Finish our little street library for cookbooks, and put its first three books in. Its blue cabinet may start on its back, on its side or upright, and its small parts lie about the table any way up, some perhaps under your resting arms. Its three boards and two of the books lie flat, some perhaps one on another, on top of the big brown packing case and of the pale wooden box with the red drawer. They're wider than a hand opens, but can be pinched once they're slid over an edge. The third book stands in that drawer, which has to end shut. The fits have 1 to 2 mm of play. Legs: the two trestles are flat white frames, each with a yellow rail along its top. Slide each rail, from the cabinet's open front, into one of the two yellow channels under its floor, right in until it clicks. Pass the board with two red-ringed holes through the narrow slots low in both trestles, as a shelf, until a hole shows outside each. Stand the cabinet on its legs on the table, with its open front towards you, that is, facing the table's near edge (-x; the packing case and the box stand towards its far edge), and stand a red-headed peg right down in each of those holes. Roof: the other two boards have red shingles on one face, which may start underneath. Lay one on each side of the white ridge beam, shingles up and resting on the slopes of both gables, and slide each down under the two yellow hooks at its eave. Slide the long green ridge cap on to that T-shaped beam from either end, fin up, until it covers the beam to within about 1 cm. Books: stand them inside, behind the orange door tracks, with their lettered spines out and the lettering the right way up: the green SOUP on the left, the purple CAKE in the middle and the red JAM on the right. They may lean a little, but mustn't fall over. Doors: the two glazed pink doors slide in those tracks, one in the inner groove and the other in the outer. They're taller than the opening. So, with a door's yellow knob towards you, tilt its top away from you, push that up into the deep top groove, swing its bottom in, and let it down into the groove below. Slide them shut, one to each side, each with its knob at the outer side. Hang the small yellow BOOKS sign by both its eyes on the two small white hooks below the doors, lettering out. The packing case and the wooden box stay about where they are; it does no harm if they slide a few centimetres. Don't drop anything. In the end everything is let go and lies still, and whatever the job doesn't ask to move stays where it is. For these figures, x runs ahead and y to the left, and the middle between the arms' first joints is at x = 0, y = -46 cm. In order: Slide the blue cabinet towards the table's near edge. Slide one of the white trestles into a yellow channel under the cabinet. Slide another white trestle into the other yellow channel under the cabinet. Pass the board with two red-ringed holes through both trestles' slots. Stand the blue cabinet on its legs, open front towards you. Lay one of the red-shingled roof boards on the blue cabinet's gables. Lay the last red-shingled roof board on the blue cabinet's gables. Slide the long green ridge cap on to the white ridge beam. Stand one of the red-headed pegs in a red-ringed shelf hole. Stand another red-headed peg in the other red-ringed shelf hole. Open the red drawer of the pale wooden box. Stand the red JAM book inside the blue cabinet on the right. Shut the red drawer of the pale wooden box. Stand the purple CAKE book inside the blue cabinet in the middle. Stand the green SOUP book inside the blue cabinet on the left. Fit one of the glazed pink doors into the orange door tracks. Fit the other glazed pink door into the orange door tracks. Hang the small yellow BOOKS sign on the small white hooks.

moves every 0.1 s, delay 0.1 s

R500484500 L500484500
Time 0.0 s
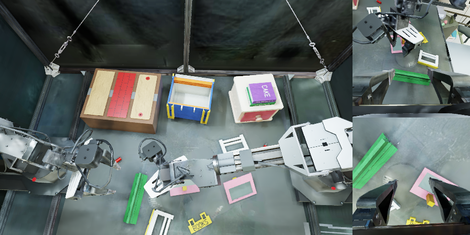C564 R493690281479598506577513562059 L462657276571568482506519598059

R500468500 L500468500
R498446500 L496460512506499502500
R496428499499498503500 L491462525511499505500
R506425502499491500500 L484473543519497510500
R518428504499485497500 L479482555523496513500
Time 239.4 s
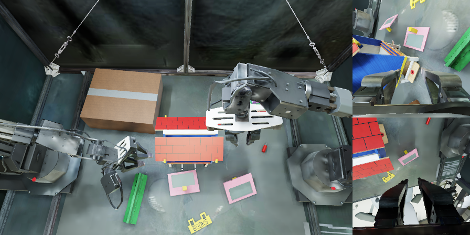C564 R546633293525597495597475498016 L479677292568573496571436530038

R493516479526470506500 L480510457501515532507
R489514480525470507500 L477505455500518532505
R483512480524470509500 L476499457497520531500
R480511480523469510500 L477494459495521529500
R475510478522468511500 L483492468493522526500
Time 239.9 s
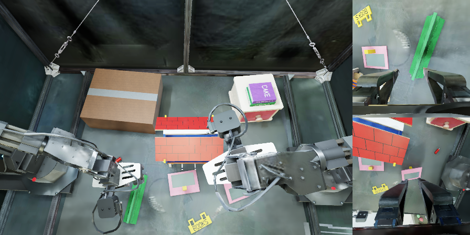C564 R540640284508592537592479533016 L468681275523596485597478506045

R472510476522468511500 L488491475491523524500
R467511472521467512500 L503493494491517516500
R464513470520466511500 L516494511491509508500
R458518468519466511500 L517497514494503503500
R455522467518465511500 L511498510497501501500
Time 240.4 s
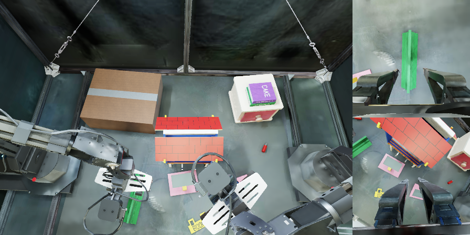C564 R528645274474579556574478564016 L468680272496596473599500485045

R450532472516466508500 L502499500498502501500
R447539478514468506500 L497500496499503501500
R449548495510476502500 L498499496499503500500
R453552509506482499500 L498498497
R470534514504490499500 L498498497
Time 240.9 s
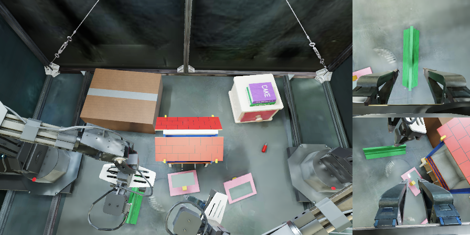C564 R507662265444566550542470586016 L469681273494596472599501484045

R486514509502495500500 L498498497
R496502499502497501500 L499498497
R498499496 L498498497
R499499498 L498498497
R500499497 L498498497
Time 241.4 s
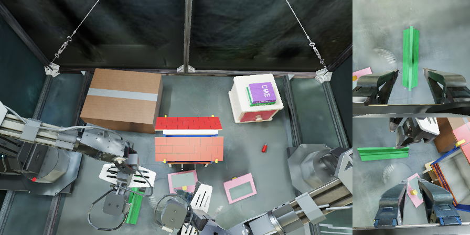C564 R501668269443566549537468587016 L469681273494596472599501484045

R500499498 L498498497
R499498497 L498498497
R499498496 L499498498
R500499497 L500498499
R500499497
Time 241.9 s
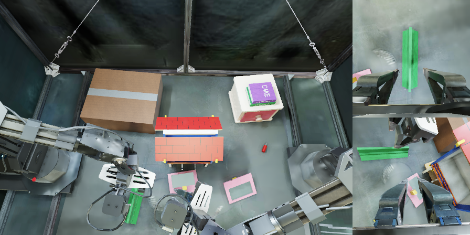C564 R501668269443566549537468587016 L468681273493596471598502483045

R499498497 L500498499
R499498496
R499498496
R499498496 L501498499
R499498496
R499499497
R500499497
R500499498
hold
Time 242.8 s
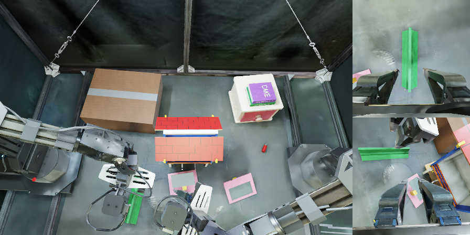C564 R501668269442565549536467587016 L468681273493596471598502482045

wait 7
L500504498
L499508497
L498510497
L497510499
L495512499
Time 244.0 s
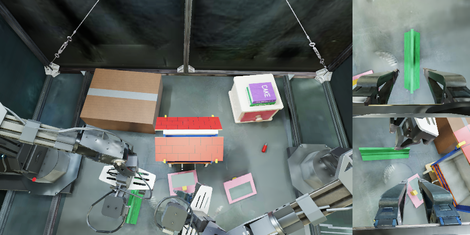C564 R501668269442565549536467587016 L469681271495596471598499482045

L495513499
L495514498
L495513498
L494511499
L494509501
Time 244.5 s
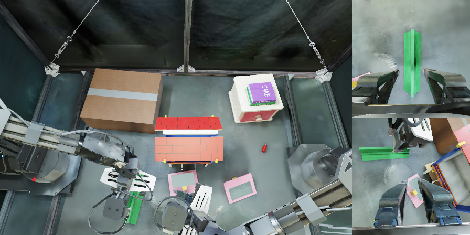C564 R501668269442565549536467587016 L469684270495596471598499482045

L495507501
L495506501
L495506501
L495506501
L495506501
L495506501
L495506501
L495506501
L495506501
L495506501
L495506501
L495506501
L495506501
L495506501
L495506501
L497505501
L498503501
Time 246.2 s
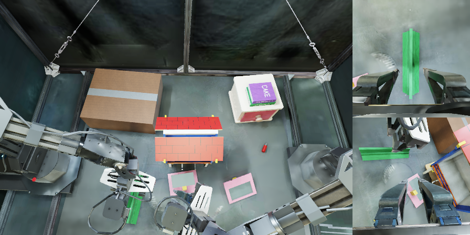C564 R501668269442565549536467587016 L468685270494596471598500482045

L498503501
L499502501
L499502501
L499502501
L498502501
L499501501
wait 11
L501500499
L502499496
L501499497
L502498497
L503498498
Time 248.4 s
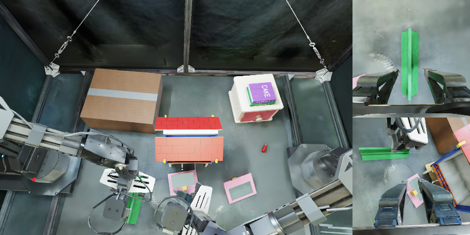C564 R501668269442565549536467587016 L468686270493596471598502482045

L503498498
L503498498
L503498498
L503498498
L503498498
L503498498
L503498498
L502498499
L502499499
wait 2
L501505498
L500510496
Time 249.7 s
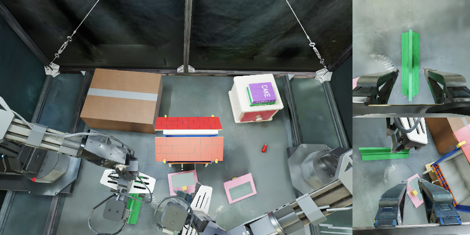C564 R501668269442565549536467587016 L468686270493596471598501482045

L500512495
L498509497
L496509497
L496510497499500501500
L496511497
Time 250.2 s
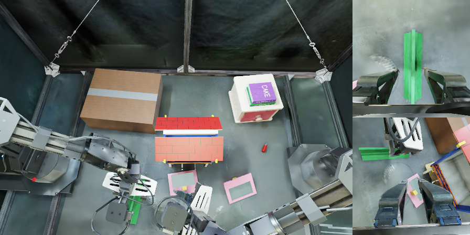C564 R501668269442565549536467587016 L469689268494596471598501483045

L495511498
L496510497
L496508498
L496505499
L496503500
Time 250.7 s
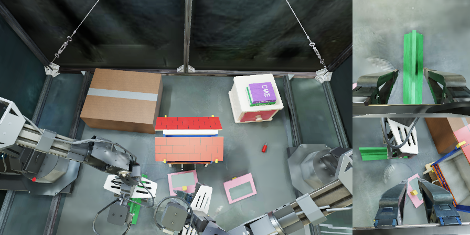C564 R501668269442565549536467587016 L469693267494595471599501483045

L496502500
L496502500
L496502500
L496502500
L496502500
L496502500
L498501500
hold
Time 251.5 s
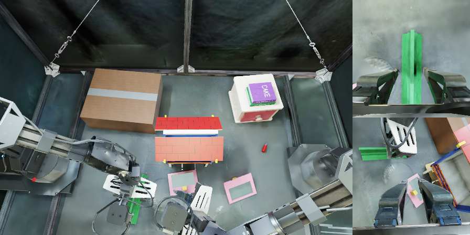C564 R501668269442565549536467587016 L468693267494595471598501482045

hold
hold
L500500500500500500460
L500500500500499500460
L500500500500500499468
L500500500500500500488
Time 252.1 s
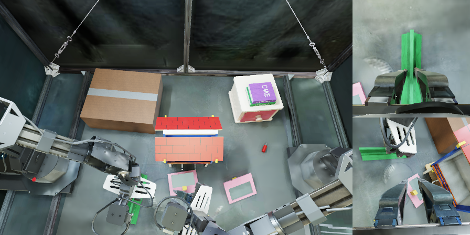C564 R501668269442565549536467587016 L468693267494595471598501482007

L500500500500500500494
L500500500500500500494
L500500500500500500494
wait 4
R506488499498497501500 L500486500
R512476499495494503500 L500472499
R521461501493490506500 L501458498500497499494
R528452503491488508500 L502451496500495498494
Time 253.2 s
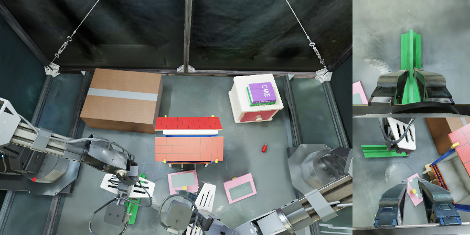C564 R505661268437565542532473591016 L467687267492595470599503484006

R535452508491487509500 L498441496500491499494
R538456513491487510500 L495433496501488499494
R541464518492488510500 L491427501502484499494
R542469520492488511500 L488426504502483499494
R543477523493489511495 L484427512503479499494
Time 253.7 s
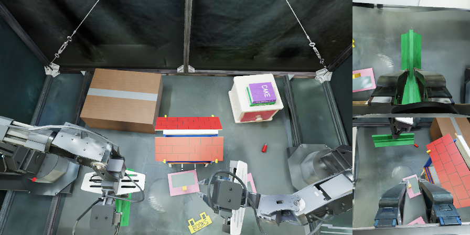C564 R520643271422559521518488598016 L463663266496596471600504502006

R544483524494490512495 L482428516503477499494
R544492524495492512500 L481432524503473498494
R545497523496492512500 L481434530503469498494
R544504521498493513500 L485443536503465498494
R543510521499494514500 L488452538503464498494
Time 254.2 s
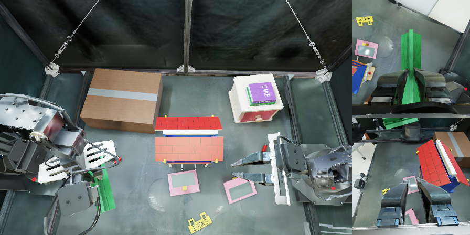C564 R540634281409541504505500600012 L454635275507597476591504541006

R541518519502495516500 L495465539502463498494
R540523520503497517500 L501474539502462498494
R535530517505499517495 L511487539501462498494
R529532515507500516495 L517495539501462497494
R520529514508503514500 L525507539501464496494
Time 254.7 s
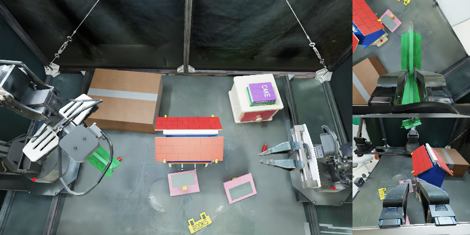C564 R560641290401511500499494600004 L454624292520597486549502587006

R513526512507503512500 L530516538501465496494
R502516511503502508496 L528525533501469497494
R494509515500503505500 L524529530501474498494
R487505516496501501500 L518529524501480499494
R482503515493500500500 L514527521501483500494
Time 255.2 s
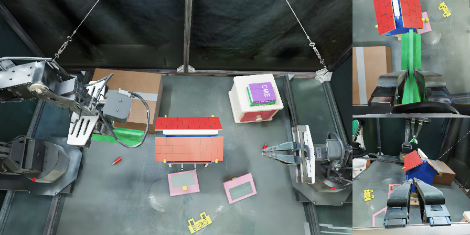C564 R562645294400497502503485599000 L464634304527596497508501600006

R478501520493500499500 L511518514501489500494
R474499520493499499500 L509509509501493499494
R471503524492500498500 L508501504501497498494
R469507524492499498500 L507497501501499498494
R468513523492499498500 L506497501
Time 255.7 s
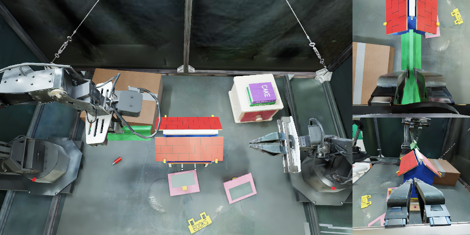C564 R552645301400498500500494600000 L467638306528596499499501600006

R467517524492499498500 L505497501
R478513518494500498500 L505496502
R489507511497500499500 L505496502
R496504506 L505496502
R498503505 L505496502
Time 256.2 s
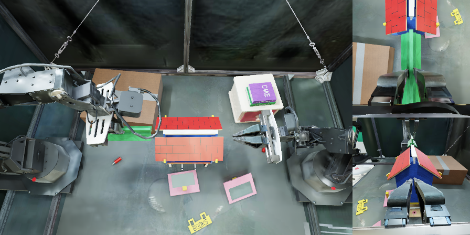C564 R544649306400499498498500600000 L467638306528596499499501600006

R498503504 L505496502
R498503504 L505496502
R498503505 L505496502
R499503505 L505496502
R499503505 L504497502
R498503505 L502497501
R498503504 L501498501
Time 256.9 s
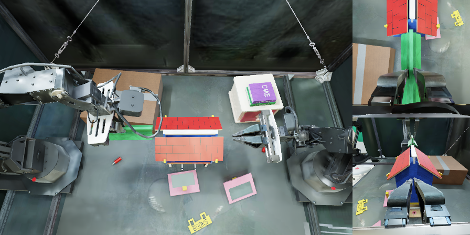C564 R544649306400499497497500600000 L468637307529596500499500600006

R498503505 L501499501
R498503505
R498503505
R499503504
R498503505
R499503504
R499503504
R498503505
R498503505
R498503505
R499503504
R499503504
R499503504
R498503505
R492503504 L506500499
R485503504 L513501499
R487503502 L510501499
R487504501 L510502499500501499494
R487504503 L511502500
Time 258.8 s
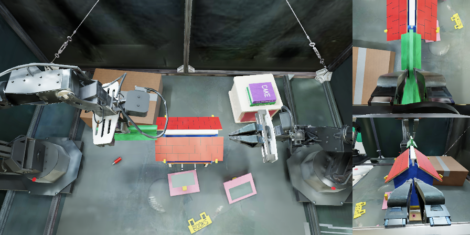C564 R541649307400499498498500600000 L471637306529596500499500600007

R486504502 L511502499
R490504502 L507501499
R491504502 L503501499
R491504502
R490503501
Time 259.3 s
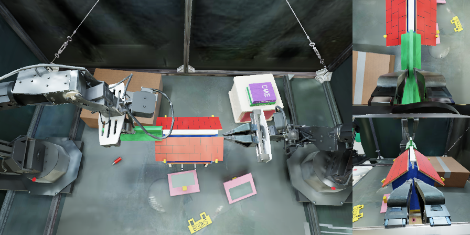C564 R537649307400499498498500600000 L474638306530595500499500600007

R489504501
R490503501
R494504502
R496504502
R497503502
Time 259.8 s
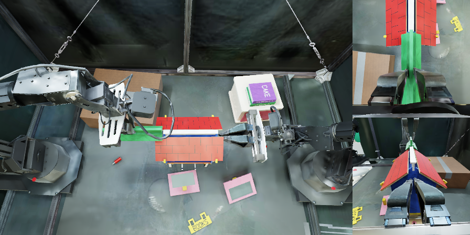C564 R535649307400499498498500600000 L475638306530595500499500600007

R497504502
R497504502
R497503502
R498503501
R498503501
R498503501
R498503501
R498503501
R498503501
R498502501
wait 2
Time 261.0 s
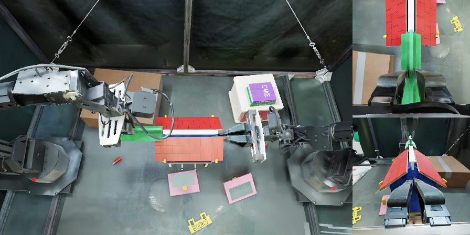C564 R534650307400500499499501600000 L475638306530595500499500600007

hold
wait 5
L501500500
L502500500
hold
hold
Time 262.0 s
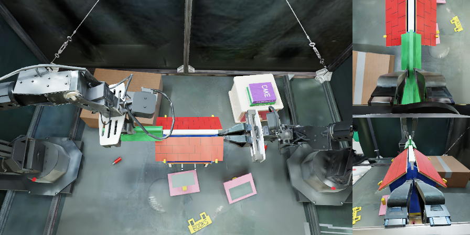C564 R534650308400500499499501600000 L475638306530595500499500600007

L503498500
L504499500
L503499500
hold
L502498500
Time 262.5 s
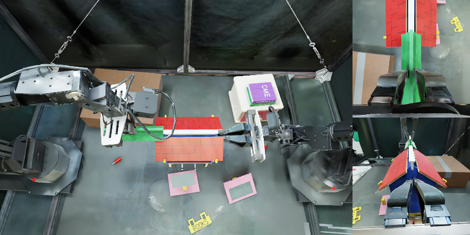C564 R534650308400500499499501600000 L475638306530595500499500600007

L503498500
L503498500
L503498500
L502499499
L501498499
L505498499
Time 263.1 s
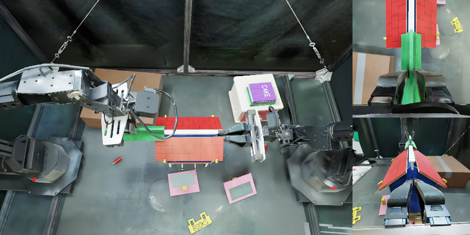C564 R534650308400500499499501600000 L476638306530596500499500600007

L507498500
L507498500
L504498500
L503498500
L502498500
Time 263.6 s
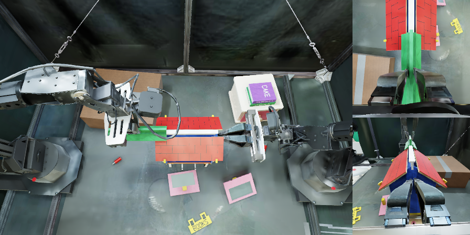C564 R534650308400500499499501600000 L478638306529596500499500600007

L501498500
L501498500
L502498500
L501498500
L501498500
L501498500
L501498500
L501498500
L501498500
L501498500
L501498500
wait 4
L503500500
L506500500
L508501500
L509501500
L509501500
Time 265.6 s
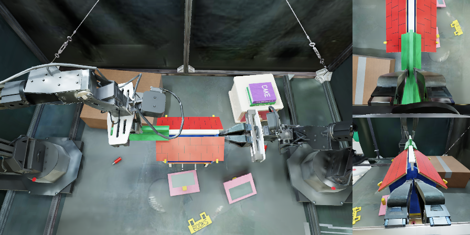C564 R534650308400500499499501600000 L480638306530596500499500600007

L508501500
L508502500
L508502500
L508501500
L508501500
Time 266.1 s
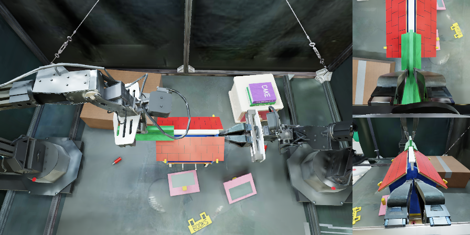C564 R534650308400500499499501600000 L483638306530595500499500600007

L509500501
L508501500
L508501500
L508501500
L507501500
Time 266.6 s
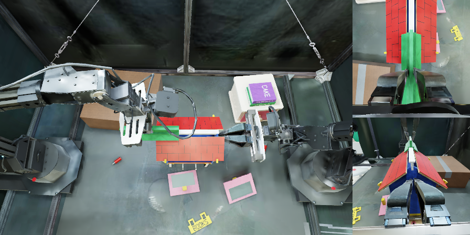C564 R534650308400500499499501600000 L487638306530595500499500600007

L507501500
L508500500
L507501500
L507500500
L507501500
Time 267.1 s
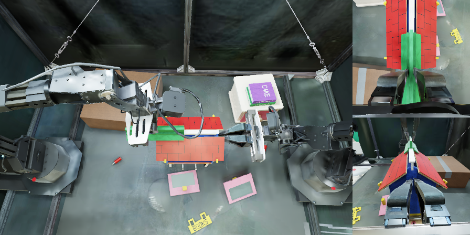C564 R534650308400500499499501600000 L490638307530595500499500600007

L507500500
L507500500
L507501501
L507501500
L507500500
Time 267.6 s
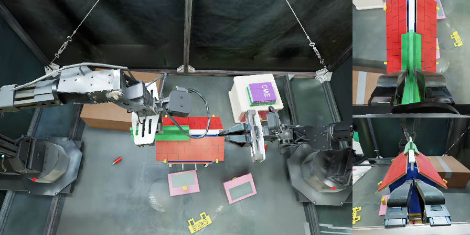C564 R534650308400500499499501600000 L494638307530595500499500600007

L506500500
L506500500
L506501501
L507500500
L506501500
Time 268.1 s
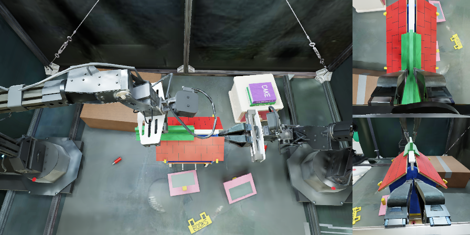C564 R534650308400500499499501600000 L497638307530595500500500600007

L506501500
L507500500
L506500500
L506501501
L507501501
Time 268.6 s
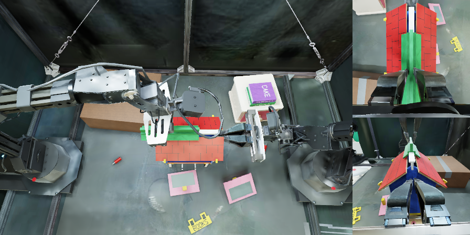C564 R534650308400500499499501600000 L501638307530595500500500600007

L506500500
L506500500
L506500501
L506501500
L506501501
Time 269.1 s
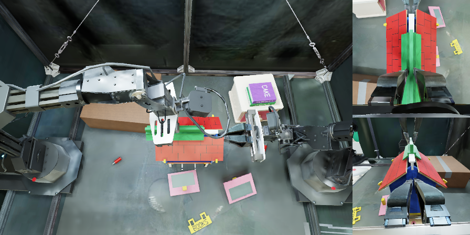C564 R534650308400500499499501600000 L504638307530595500500500600007

L506501501
L506500501
L506500501
L506500501
L505500501
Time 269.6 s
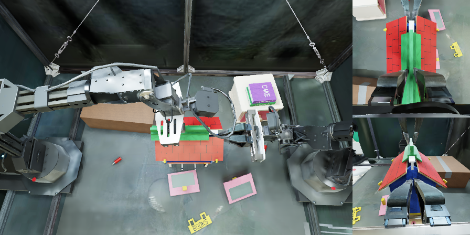C564 R534650308400500499499501600000 L507638307530595500500500600007

L506500501
L506500501
L506500501
L506500501
L506500501
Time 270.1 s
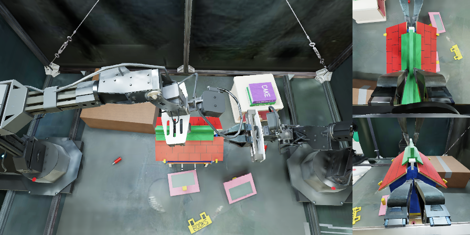C564 R534650308400500499499501600000 L511639307530595500500500600007

L505500501
L505499501
L506499502
L505499501
L503500501
